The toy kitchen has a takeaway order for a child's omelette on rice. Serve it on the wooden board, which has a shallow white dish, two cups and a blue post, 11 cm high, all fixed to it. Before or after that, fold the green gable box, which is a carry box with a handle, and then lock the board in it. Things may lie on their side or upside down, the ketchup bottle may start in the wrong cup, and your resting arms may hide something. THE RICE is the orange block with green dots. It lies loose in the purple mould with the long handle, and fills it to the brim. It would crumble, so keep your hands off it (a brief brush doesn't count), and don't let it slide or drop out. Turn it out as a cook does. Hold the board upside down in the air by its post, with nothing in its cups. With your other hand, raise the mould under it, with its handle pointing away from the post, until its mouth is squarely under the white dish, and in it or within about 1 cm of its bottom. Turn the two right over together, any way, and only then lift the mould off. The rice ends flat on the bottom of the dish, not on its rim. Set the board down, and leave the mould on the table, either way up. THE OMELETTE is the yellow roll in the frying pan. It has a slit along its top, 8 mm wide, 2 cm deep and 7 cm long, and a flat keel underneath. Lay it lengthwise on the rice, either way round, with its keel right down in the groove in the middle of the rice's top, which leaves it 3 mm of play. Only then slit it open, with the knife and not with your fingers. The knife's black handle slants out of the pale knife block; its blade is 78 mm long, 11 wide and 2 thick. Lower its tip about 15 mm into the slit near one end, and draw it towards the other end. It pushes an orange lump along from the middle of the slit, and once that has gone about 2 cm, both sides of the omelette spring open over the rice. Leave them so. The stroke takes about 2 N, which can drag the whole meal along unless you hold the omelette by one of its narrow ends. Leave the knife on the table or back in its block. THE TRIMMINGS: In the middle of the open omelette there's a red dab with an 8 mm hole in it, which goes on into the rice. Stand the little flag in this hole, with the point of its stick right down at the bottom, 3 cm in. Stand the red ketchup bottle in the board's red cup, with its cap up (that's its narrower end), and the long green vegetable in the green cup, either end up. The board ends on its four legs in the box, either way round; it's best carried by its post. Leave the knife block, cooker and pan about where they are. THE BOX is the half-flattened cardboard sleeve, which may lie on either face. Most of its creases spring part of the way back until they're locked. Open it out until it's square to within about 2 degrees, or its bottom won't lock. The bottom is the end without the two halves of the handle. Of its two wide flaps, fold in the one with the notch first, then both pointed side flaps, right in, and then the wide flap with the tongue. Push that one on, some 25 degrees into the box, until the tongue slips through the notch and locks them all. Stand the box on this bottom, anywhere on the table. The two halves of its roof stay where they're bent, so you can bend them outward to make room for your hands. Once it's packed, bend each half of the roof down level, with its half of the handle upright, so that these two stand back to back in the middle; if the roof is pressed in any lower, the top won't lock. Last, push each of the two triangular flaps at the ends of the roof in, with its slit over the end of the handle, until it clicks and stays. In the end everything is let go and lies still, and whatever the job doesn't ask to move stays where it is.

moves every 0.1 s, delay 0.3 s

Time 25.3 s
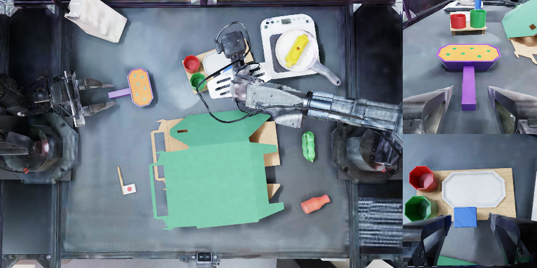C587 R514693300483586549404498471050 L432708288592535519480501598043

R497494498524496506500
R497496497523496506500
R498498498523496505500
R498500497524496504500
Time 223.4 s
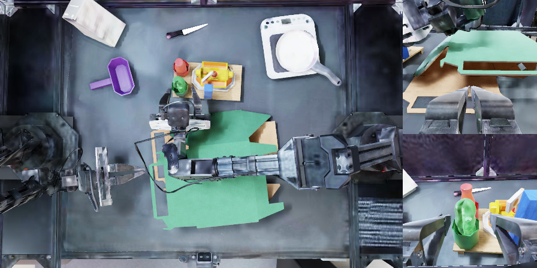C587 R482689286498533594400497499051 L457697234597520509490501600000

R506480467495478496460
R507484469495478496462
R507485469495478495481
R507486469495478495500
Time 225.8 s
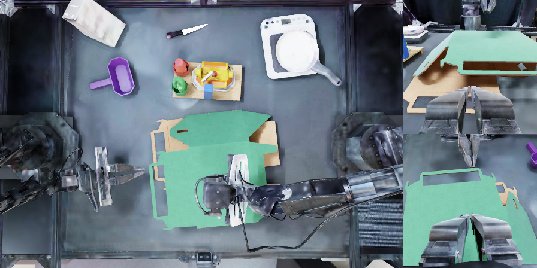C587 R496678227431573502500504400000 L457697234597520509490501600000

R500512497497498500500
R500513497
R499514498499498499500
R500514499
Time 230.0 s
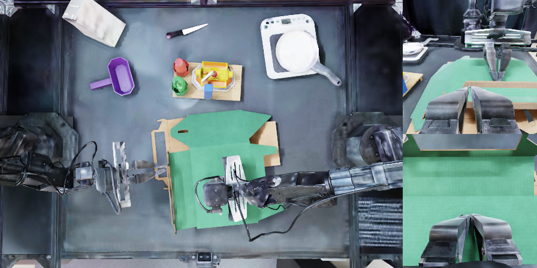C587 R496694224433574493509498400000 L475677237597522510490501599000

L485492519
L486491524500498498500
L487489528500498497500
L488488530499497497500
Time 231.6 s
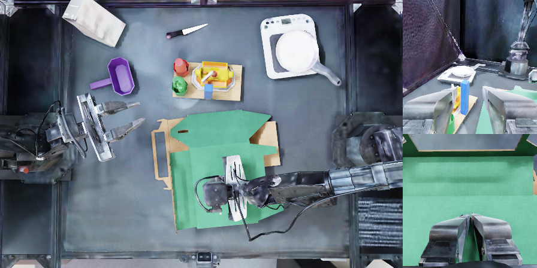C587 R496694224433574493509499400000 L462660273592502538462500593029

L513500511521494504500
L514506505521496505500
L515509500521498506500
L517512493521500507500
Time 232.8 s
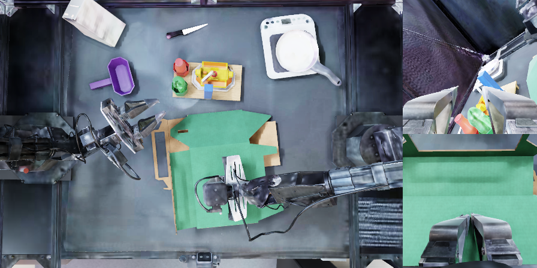C587 R496694224433574493509499400000 L473676272592495540468430564029

L513524470501508505500
L510517478501506504500
L509513481500505502500
L507512483500505502500
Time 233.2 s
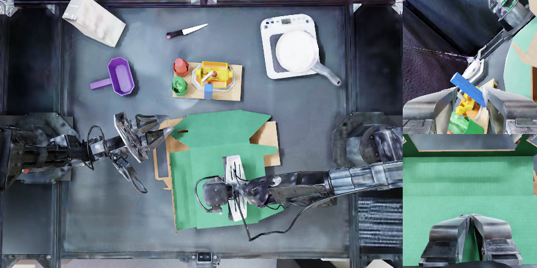C587 R496694224433574493509499400000 L476684264595500532479425562029

L507511483500505502500
L506509485500504501500
L506506487500503500500
L505504489500503500500
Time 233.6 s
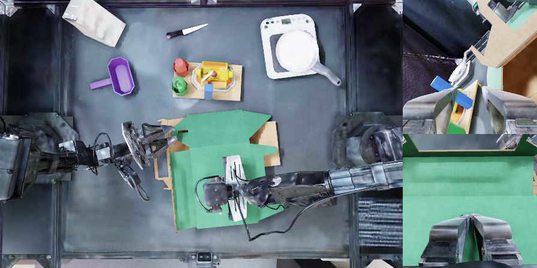C587 R496694224433574493509498400000 L478690258596505527486423563029

L505503490
L504503491499502500500
L505503490499503500500
L505503491
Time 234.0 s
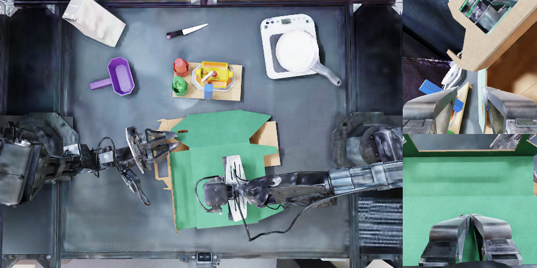C587 R496694224433574493509498400000 L479693254597507524490423562029

L504502493
L503500494
L503498496
L502497498
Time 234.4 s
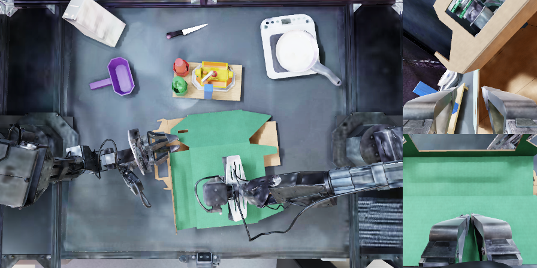C587 R496694224433574493509498400000 L480695252597508522493422562029

L503497497
L503497498
L502498497
L501499498
hold
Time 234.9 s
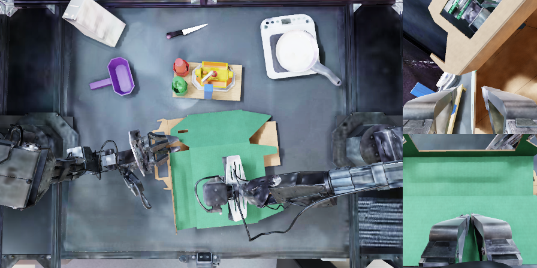C587 R496694224433574493509498400000 L481695252597508521492423563029

hold
hold
L508502500500498502500
L515505500499496504500
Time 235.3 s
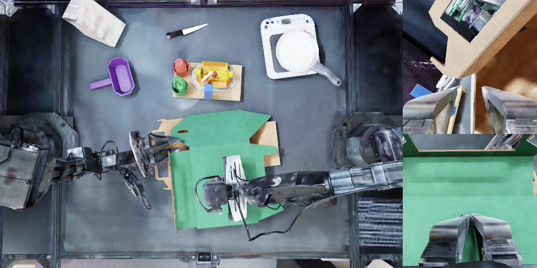C587 R496694224433574493509498400000 L481695251598507521492423563029

L513504500499497504500
L513501500
L513498502
L514497504
L512498506
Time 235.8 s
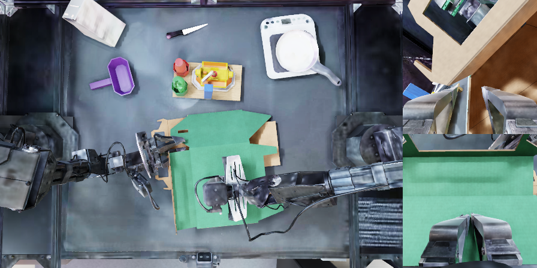C587 R496694224433574493509498400000 L485697251596512524494424564029

L509499505
L508501505
L508501504
L507501503
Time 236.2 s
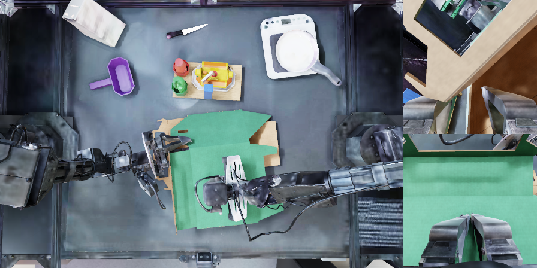C587 R496694224433574493509498400000 L489696252597511524493424565029

L506502504
L505502504
L504501504
L503501503
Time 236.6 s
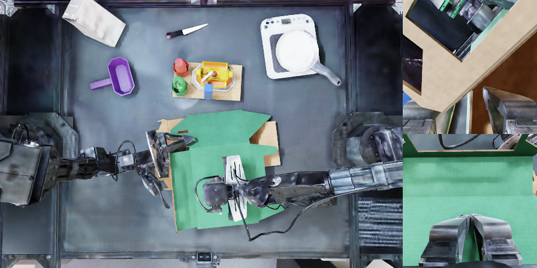C587 R496694224433574493509498400000 L491696252597511523493424565029

L502501503501499500471
L501501503502499501471
L501500502501499500484
L500500502
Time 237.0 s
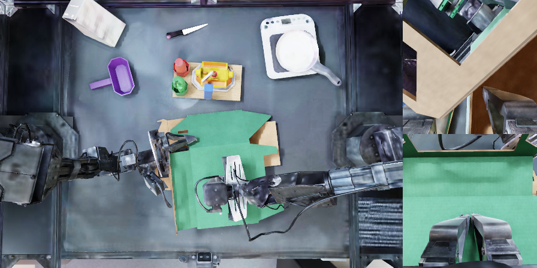C587 R496694224433574493509498400000 L492697252597511523493424565016

L501499502
hold
hold
hold
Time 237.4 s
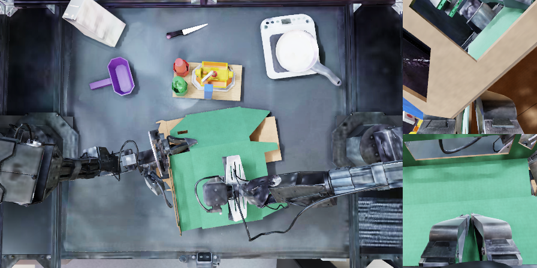C587 R496694224433574493509498400000 L492697252597511524493424564003

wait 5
R500498501 L499498502498500500498
R501496503500499500500 L499496503497500499498
R500492503 L498492504493500498498
R499488505499499501500 L496489503490500497498
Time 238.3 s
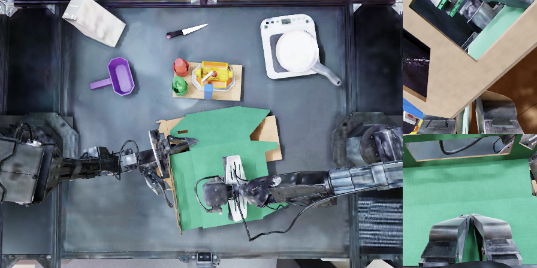C587 R496694224433574493509498400000 L492697253596511524492424564003

R497484503 L495485500488501497498
R495483500 L493485498487501497498
R493483497 L492485494487501496498
R492484495 L492486492487502496498
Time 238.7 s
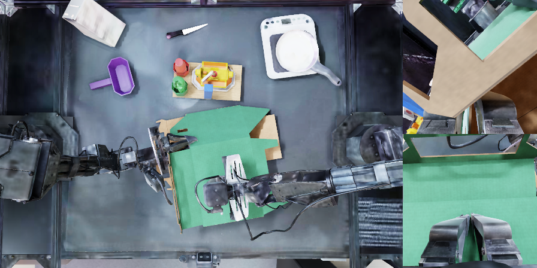C587 R497692225434574491512499401000 L492696254596512524491430571003

R490484492 L491486488486503497498
R488483488500501501500 L491486485486504497498
R487485485500502501500 L490488482485505497498
R487488484 L490490481485505497498
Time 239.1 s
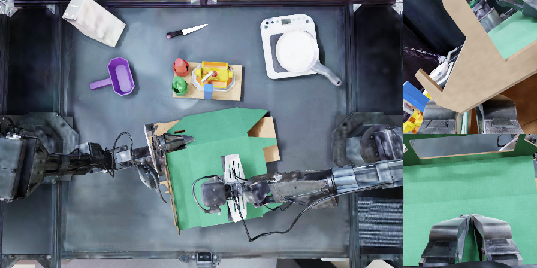C587 R495688224434574492510498401000 L490692253597512522489442581003

R487490484500502501500 L490491480485505498498
R486490485500503501500 L490491481484505498498
R486491485 L490491481484505499498
R487491486501502501500 L490492482484505499498
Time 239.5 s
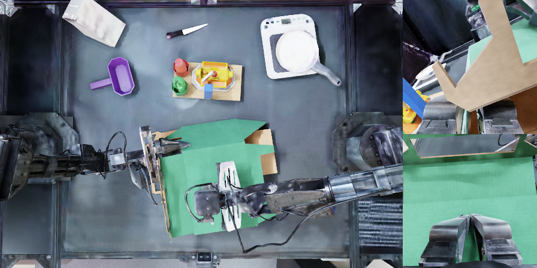C587 R491685220433574494507498400000 L487689249598512516490458590003

R488491488501503501500 L490493483485505499498
R488492489 L491494484485505498498
R489493490500502501500 L492494485485505498498
R490495492 L492495487485505499498
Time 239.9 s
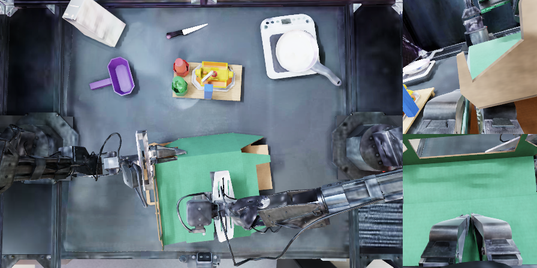C587 R488683216433574496503498400000 L485688245598514511493473596003

R492495495500502501500 L493495489485505499498
R493497498 L494496492485504499498
R495498502500502500500 L495496497485503499498
R495500505 L496497500485503499498
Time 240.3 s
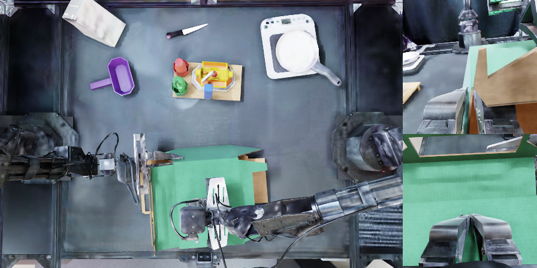C587 R485682213433574498501498400000 L483687241599514505496492600003

R497501507 L496499502488503499498
R497501508 L497499503490502499498
R498501505 L498499501493501500498
R500502503 L498500499496501500498
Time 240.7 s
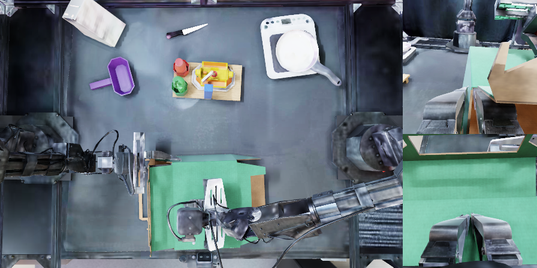C587 R483681214432574499500498400000 L482687240599513500499509600003

R504488502500501501500 L497501498497501501498
R508474503500502503500 L497501498497501501498
R522473503501503505500 L497501497499501501498
R534478502501503507500 L497502495502501501498
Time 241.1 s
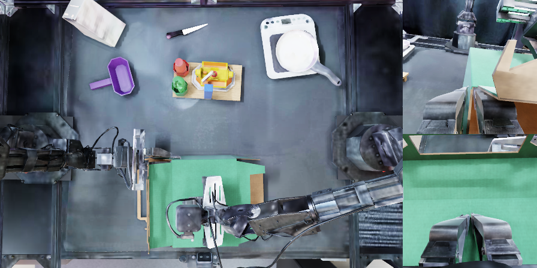C587 R483681215432573499499498400000 L482686242599513498500514599003

R535487499502501506500 L498502495
R536495499503499505500 L498501495503500500498
R538500502502500505500 L498501495504501500498
R535501502502499505500 L498501495504501500498
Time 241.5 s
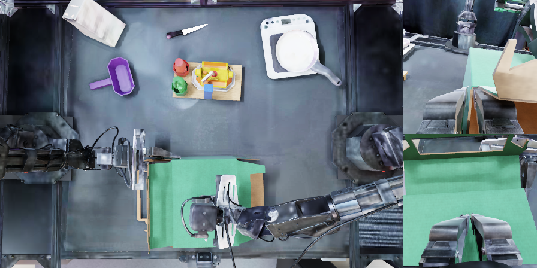C587 R490675217429571502494498400000 L482686241599513498500515599003

R536503501502498505500 L499502496504501500498
R536506501502497505500 L499502495504500500498
R534506500501497504500 L499503495504500501498
R522504499501497503500 L499502496503501501498
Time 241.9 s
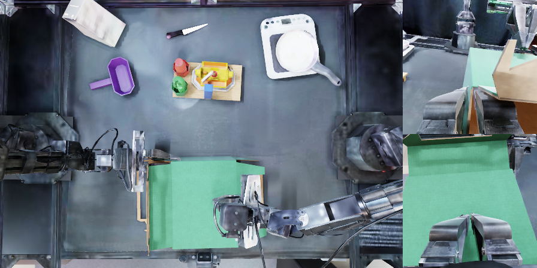C587 R504676218425567504493498400000 L481686240599512498500512599003

R518504500501497503500 L499503497503501501498
R517505501501498502500 L500502497503501501498
R518505501501497502500 L500502497503500500498
R516504500501497502500 L500501497
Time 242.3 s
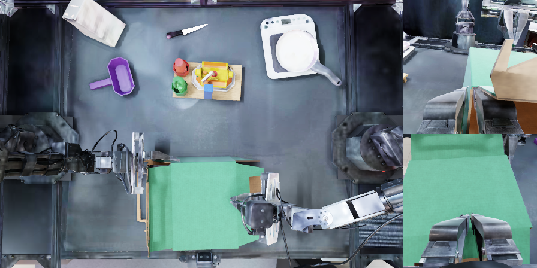C587 R512678218423563502495498400000 L481686240599513499500510599003

R513504500 L500501497
R511504500 L500502498502501500498
R510504500 L500501498
R510503500501499501500 L500501498
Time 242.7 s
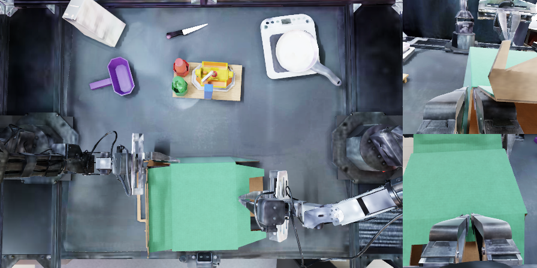C587 R517679218422562501497497400000 L481686239599513499499509600003

R509503501 L500502498
R506503501 L500502497503500501498
R503501501 L500501496504500501498
R502501501 L501500496503500500498
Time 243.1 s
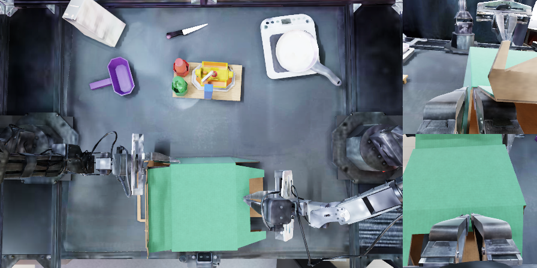C587 R520681218421561499498497400000 L481686239599513499500508600003

hold
R502501501 L501499499
R502501500
R501501500 L501498499
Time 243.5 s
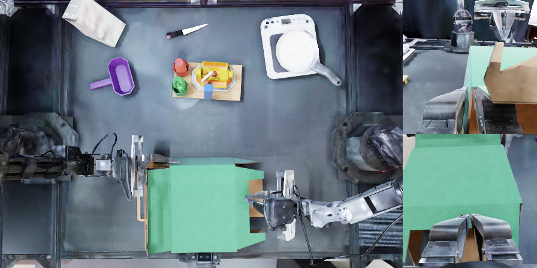C587 R521681218421561499498497400000 L481687238599513500500504600003

L501498499
hold
hold
hold
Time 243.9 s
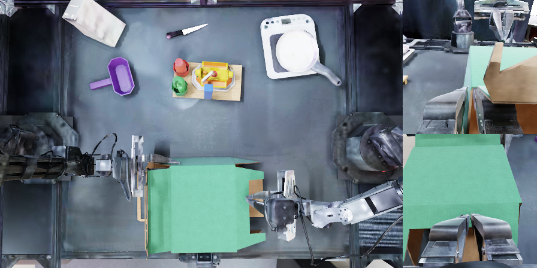C587 R521681218421561500499498400000 L481687238599513499500503600003

R492500495500499498500
R484499489500499496500
R477495484499499495500
R474494483498500495500
R473493484498501496500
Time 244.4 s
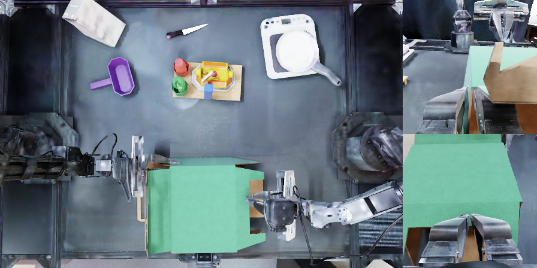C587 R520682216423563499500499400000 L481687238599513499500503600003

R473493484498501496500
R480497490498501497500
R487502496
R492502501
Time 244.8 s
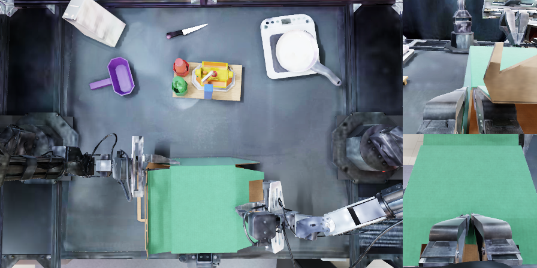C587 R514681211427568498502499400000 L481687238599513499500503600003

R494502501
R495501505 L501500503497500500498
R496501508 L500501505495500500498
R496501512 L501500508491500500498
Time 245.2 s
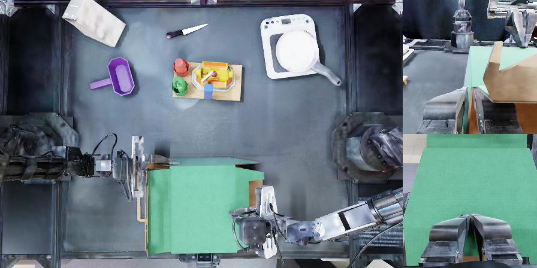C587 R511682208428569497502499400000 L481687238599513499500503600003

R497501515 L500501511489500500498
R498500517 L499501512489500500498
R499502518 L498501513488500500498
R499502517 L497504512489500501498
